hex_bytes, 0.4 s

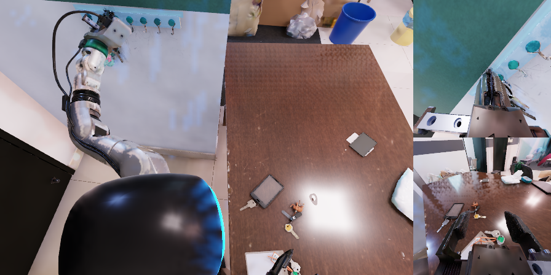R 239 600 -50, 66 14 73, 72 15 -68, 71. L -277 354 582, 16 -19 97, 54 84 8, 3. Camera 711, 0 89 46, 100 0 0

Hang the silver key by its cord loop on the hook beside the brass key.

8008008008008008000007EB80580D800800800FFF
